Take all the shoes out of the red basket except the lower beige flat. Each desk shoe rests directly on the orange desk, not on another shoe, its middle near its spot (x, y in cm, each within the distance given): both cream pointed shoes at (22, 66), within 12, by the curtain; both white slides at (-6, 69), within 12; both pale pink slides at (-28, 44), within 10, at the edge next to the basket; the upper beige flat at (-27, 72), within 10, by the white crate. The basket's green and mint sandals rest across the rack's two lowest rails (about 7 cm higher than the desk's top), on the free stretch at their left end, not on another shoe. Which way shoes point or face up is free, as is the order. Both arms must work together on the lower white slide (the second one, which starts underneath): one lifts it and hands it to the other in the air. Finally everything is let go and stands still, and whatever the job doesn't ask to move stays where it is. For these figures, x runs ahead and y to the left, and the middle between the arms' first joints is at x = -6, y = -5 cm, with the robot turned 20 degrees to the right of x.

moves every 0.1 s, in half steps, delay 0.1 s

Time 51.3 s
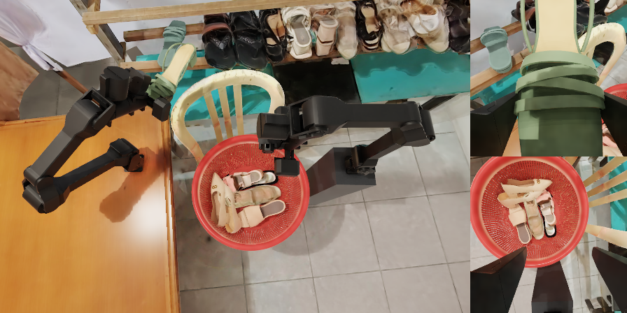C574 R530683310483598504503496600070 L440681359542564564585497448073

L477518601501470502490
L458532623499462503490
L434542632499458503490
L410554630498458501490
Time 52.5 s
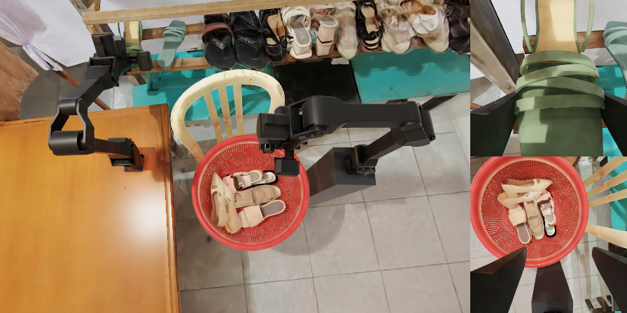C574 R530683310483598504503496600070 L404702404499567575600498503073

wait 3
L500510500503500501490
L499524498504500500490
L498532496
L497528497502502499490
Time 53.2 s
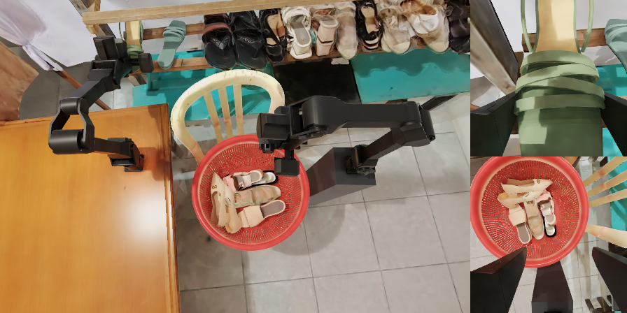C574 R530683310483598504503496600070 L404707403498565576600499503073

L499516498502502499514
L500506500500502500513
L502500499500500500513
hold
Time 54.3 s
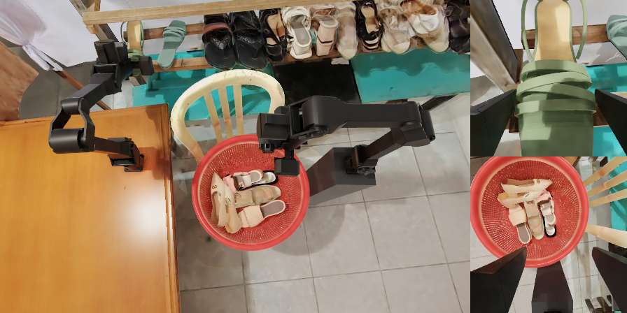C574 R530683310483598504503496600070 L404705402499564577600499502086

L501478482
L499476483
L501476482
L500476480
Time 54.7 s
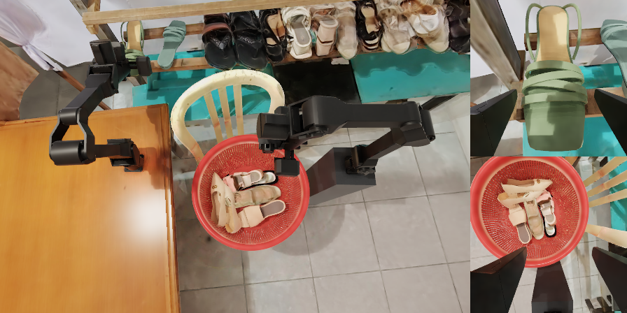C574 R530683310483598504503496600070 L404701398499564577600499502086

L500478480
L501484488
L502494495
hold
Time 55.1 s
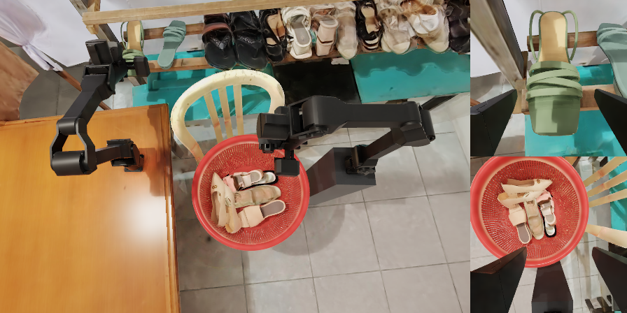C574 R530683310483598504503496600070 L404698396499564577600499503086

hold
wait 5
R506498499
R523490498500500504500
R549482497501500506500
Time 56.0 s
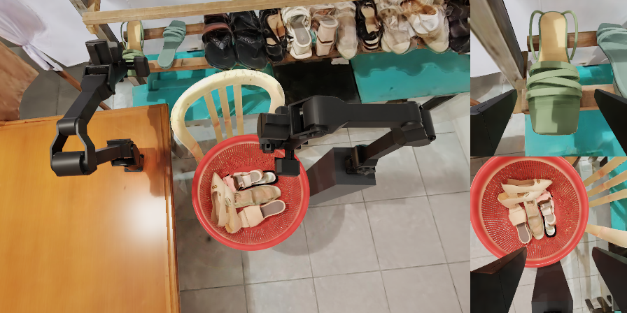C574 R531682310482598504503496600070 L404698396499564577600499503086

R573476495500500509500
R588478494499500512500
R599486496500502513500
R605494498500502513500
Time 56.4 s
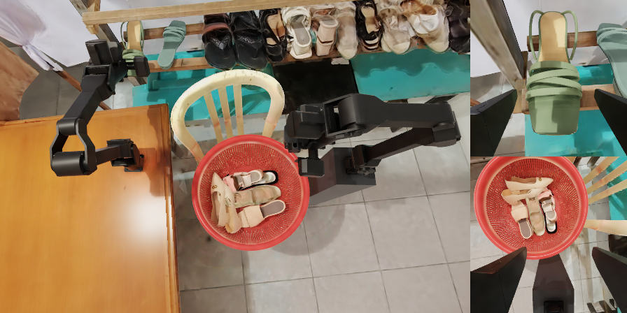C574 R548678308474596504503497600070 L404698396499564577600499503086

R603504498500500513500
R595514500500500513500
R582520501499500512500
R567522502498502510500
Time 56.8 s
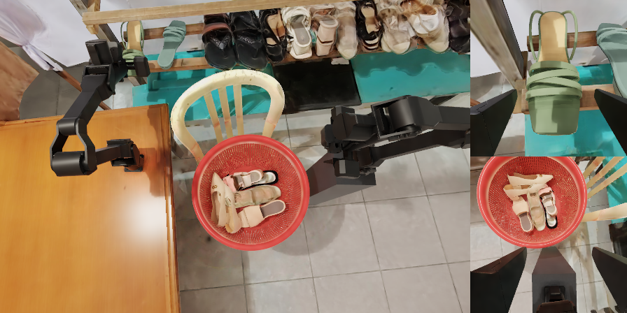C574 R569680308464593503504498600070 L404698396499564577600499503086

R550520503497500508500
R529514502
R512506501
hold
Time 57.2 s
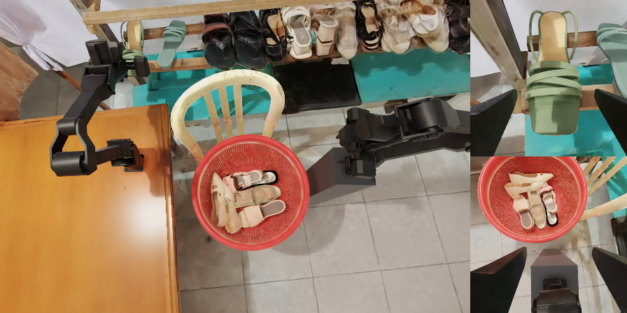C574 R575682308460592502503499600070 L404698396499564577600499503086

hold
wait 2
L512496501498502496500
L540486501495506489500
L581474498493514479500
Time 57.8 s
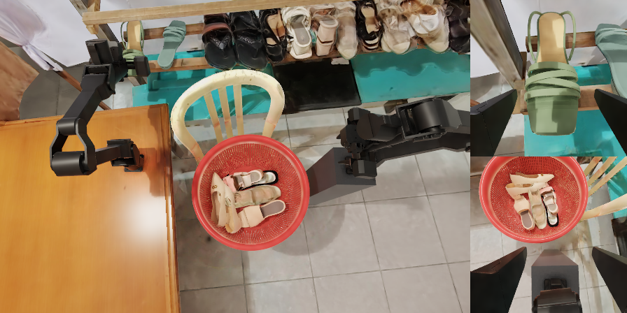C574 R575682308460592502504499600070 L407697396502565576600496501086

L616466488487518471500
L638456474480520465500
L653446453476522463500
L651446430471522465500
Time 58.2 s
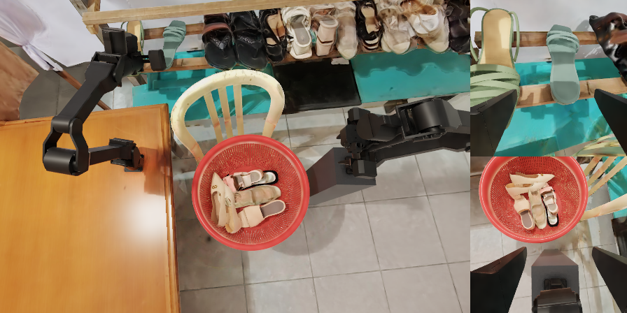C574 R575682308460592502504499600070 L436686390530571564595470489086

L637448414466520469500
L618450408467518476500
L593456411471514480500
L567466425476510487500
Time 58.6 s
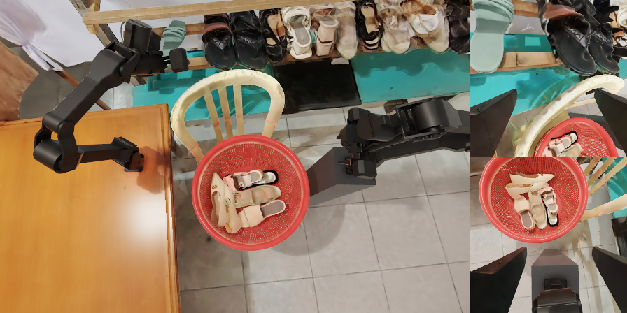C574 R575682308460592502504499600070 L456677375547576546588454487086

L535480453486506493500
L513492481495504498500
hold
hold
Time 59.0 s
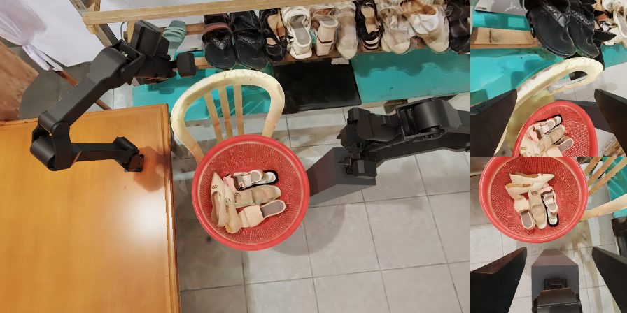C574 R575682308460592502504499600070 L460674370550577540586451487086

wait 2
L504504498496500500500
L518510496491500500500
L536520492486502502500
L552532484479504503500
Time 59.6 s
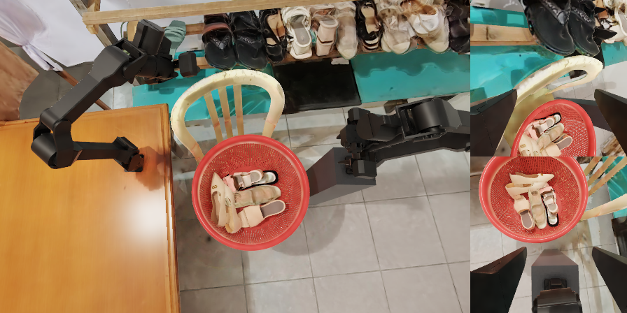C574 R575682308460592502504499600070 L465677369550580533586451490086

L567546478472502506500
L581558467467502509500
L591568453464504512500
L595582438462504518500
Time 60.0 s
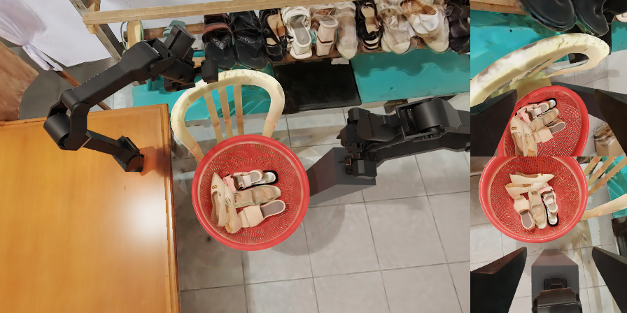C574 R575682308460592502504499600070 L482689362544589513590456499086

L599594423462502522500
L598604406462500528500
L588614391466498531500
L573626378469498537500
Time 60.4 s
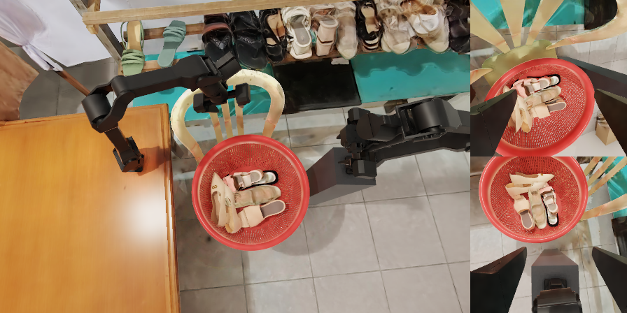C574 R575682308460592502504499600070 L501711343525596490597476508086

L558634365475498540500
L540634358481498544500
L518636355486496546500
L498636358492496545500
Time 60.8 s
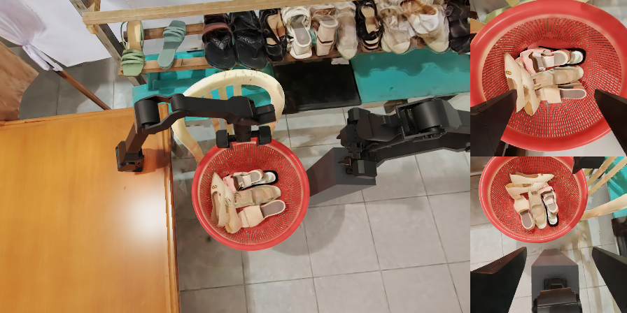C574 R575682308460592502504499600070 L508735319499598479599503510086

L481632365498496543500
L465624377503498540500
L454612391506498537500
L447600405509498533500
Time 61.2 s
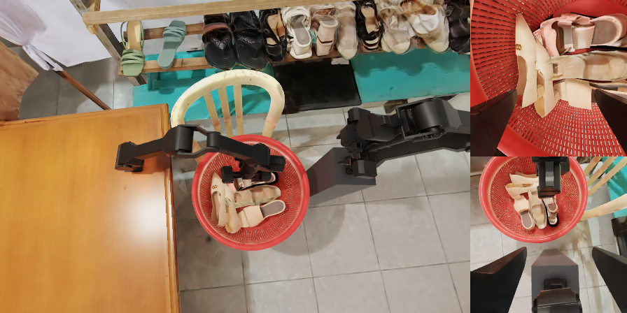C574 R575682308460592502504499600070 L502761294472594480594531512086

L449584424510498526500
L453566442509500520500
L463548462508500516500
L479528479504500509500
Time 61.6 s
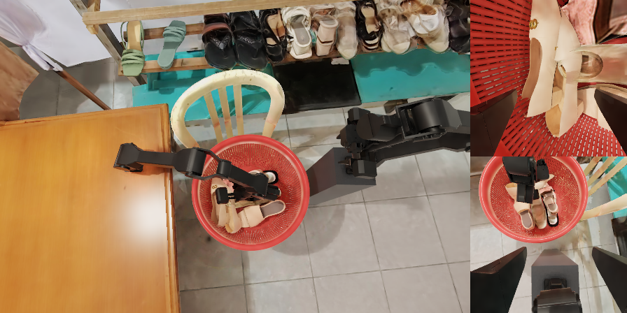C574 R575682308460592502504499600070 L493775282457589486588545515086

L491510491
hold
hold
hold
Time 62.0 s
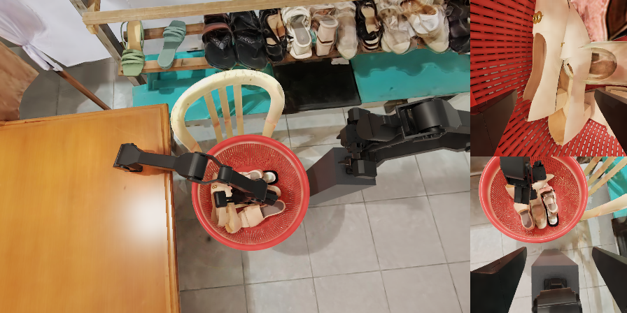C574 R575682308460592502504499600070 L492777281456589486587546516086

hold
L493512499501500502460
L489522496499500503460
L491518495498502501470
L491518495498502501492
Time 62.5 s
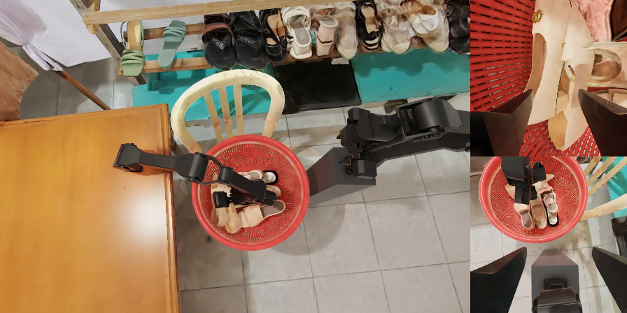C574 R575682308460592502504499600070 L491779280455588486587547516032

L489522494499502503508
L489518496
L491518495
L490522493498502501500
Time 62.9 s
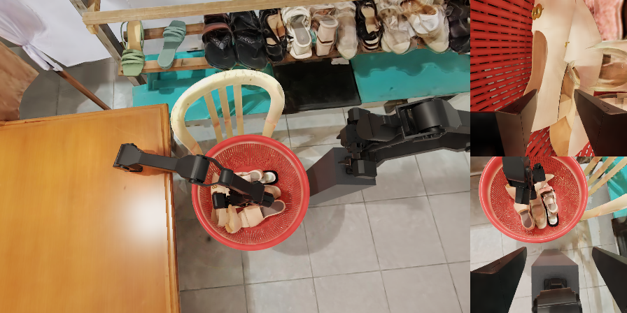C574 R575682308460592502504499600070 L489783279454588486587548515040

L491518495
L489518496497502503500
L489522494
L491516495
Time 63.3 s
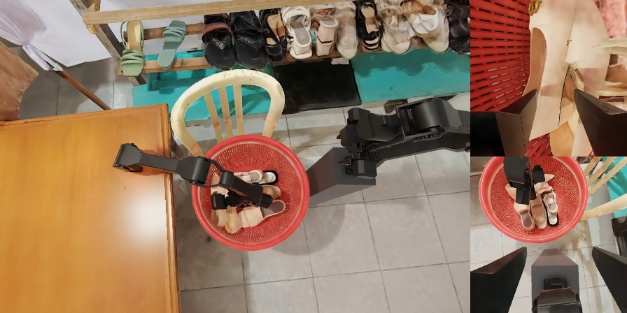C574 R575682308460592502504499600070 L487787279453587485586549513040

L491518495
L489522496
L488526497
L487526495
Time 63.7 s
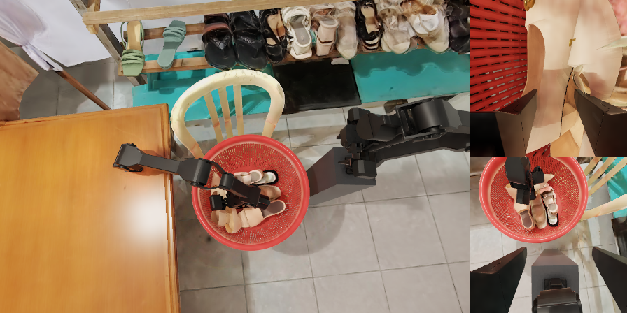C574 R575682308460592502504499600070 L485791278453587485586549513040

L489522496
L492512497
L498504501
L500500500500502500460
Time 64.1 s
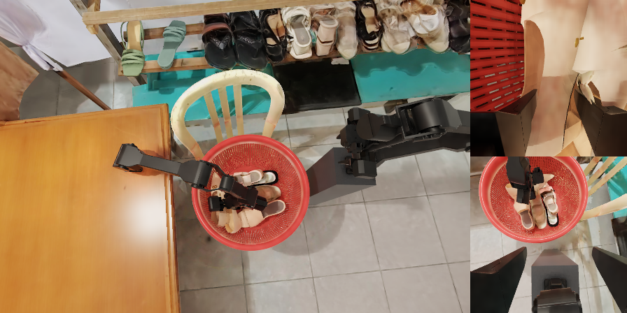C574 R575682308460592502504499600070 L483794277453587485586549513040

L502498499500500500460
L500500500500500500474
L497502499500500500494
hold
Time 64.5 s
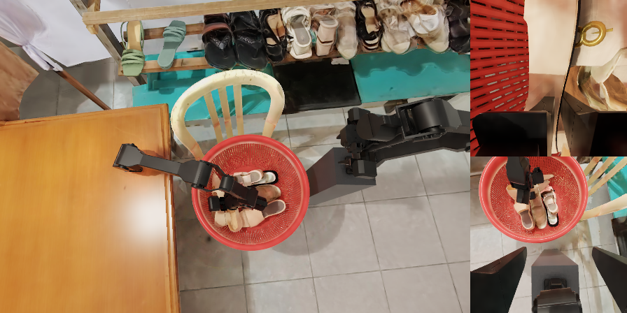C574 R575682308460592502504499600070 L484794277453587485586549512002

hold
hold
L501488502
L506476504
L506470504
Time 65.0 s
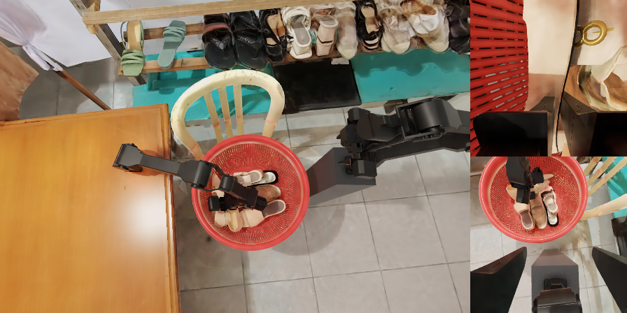C574 R575682308460592502504499600070 L484791277453587485586549512002

L509470505
L508470503
L508470503
L509470505
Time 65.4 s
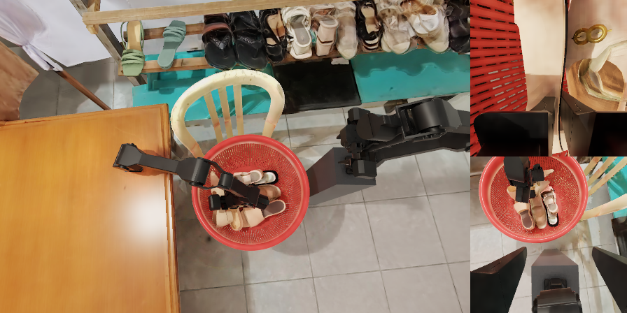C574 R575682308460592502504499600070 L485786278453587485586549513002

L509470505
L508480503
L504492500
hold
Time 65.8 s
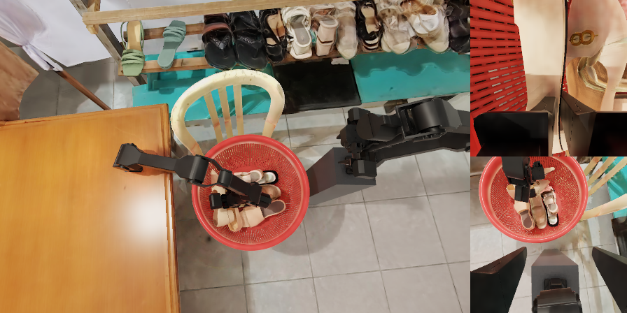C574 R575682308460592502504499600070 L486782279453587485586549513002

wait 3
L504494500
L513478500497506495498
L522456499494516487498
L530432499492524482498
L534416502490528478499
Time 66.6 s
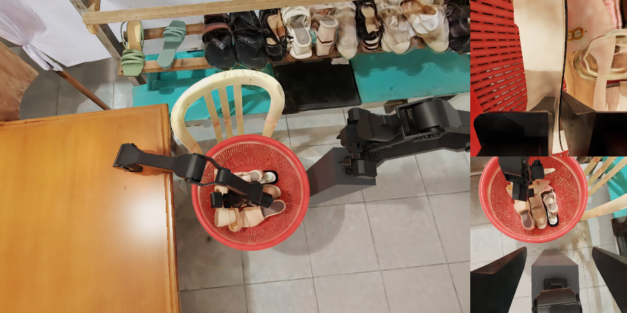C574 R575682308460592502504499600070 L491772278459590486591541501002

L536396505490534474499
L533380509490540469499
L527368512491544467499
L520360515492548464499
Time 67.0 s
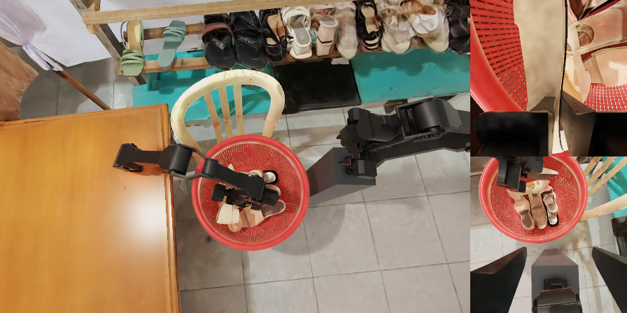C574 R575682308460592502504499600070 L497751279473596488594523476002

L508358518494550463499
L499356521498552461499
L485358525502552462499
L475364527505550463499
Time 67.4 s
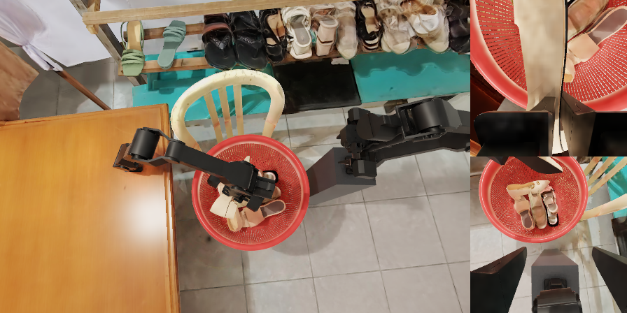C574 R575682308460592502504499600070 L496718283498600491580496440002

L466374531507548464499
L460388532508546465499
L455398532511544466499
L453412531512538470499
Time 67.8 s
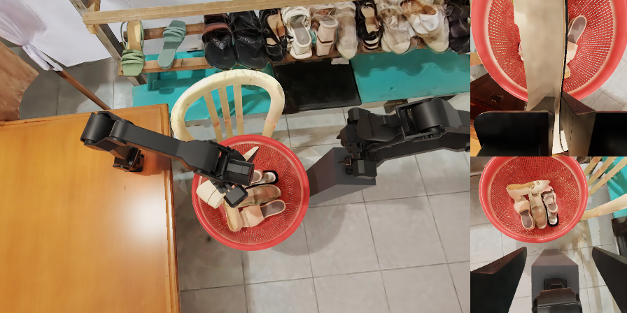C574 R575682308460592502504499600070 L489697287517598493557485420002

L454426528512534474499
L459442526511528477499
L465454520511522482499
L474468514509516487499
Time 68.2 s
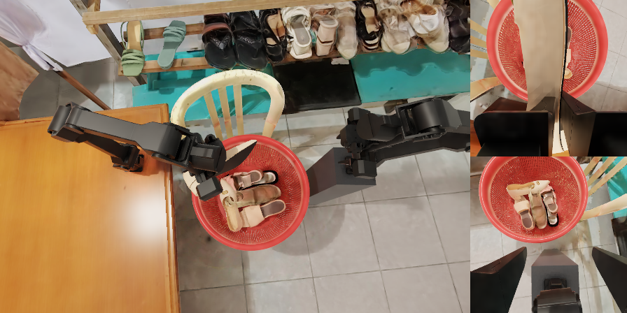C574 R575682308460592502504499600070 L479683292532595496535484408002

L485482509505508491499
L493494503
hold
hold
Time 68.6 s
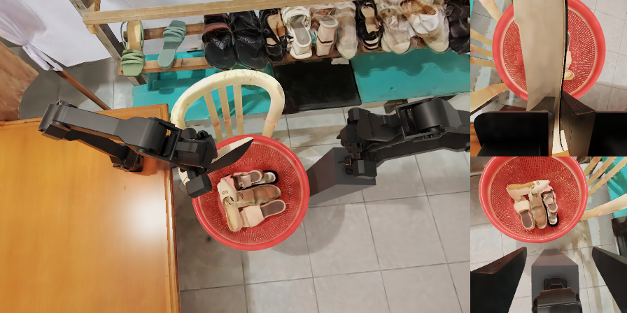C574 R575682308460592502504499600070 L478682293534594496532484407002

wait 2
L501500497500502500499
L501502488502508499499
L502504477502516499499
L500506462504526498499
L500510447505536497499
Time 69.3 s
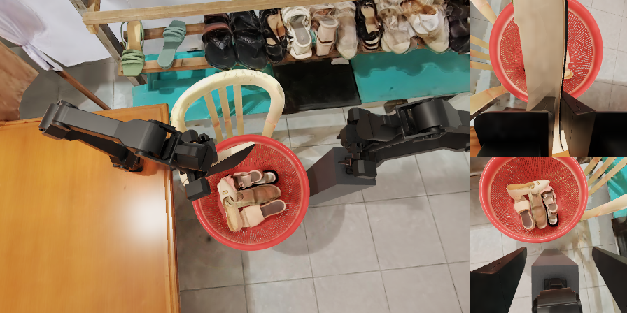C574 R575682308460592502504499600070 L478683287535593493520486403002

L496510434505544496499
L491514425506548495499
L484514413507556492499
L474514402507562492499
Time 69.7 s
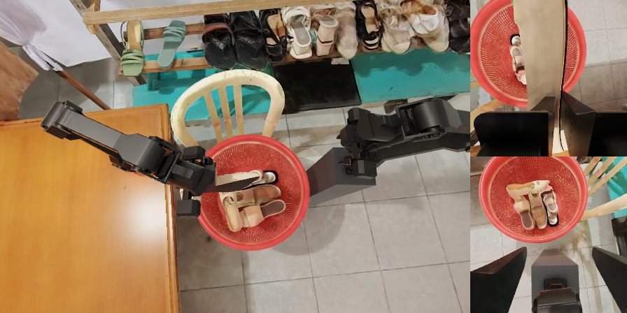C574 R575682308460592502504499600070 L475685271535592484483490402002

L465516395508568490499
L454518387508574488499
L441520382507580486499
L425520381508584485499
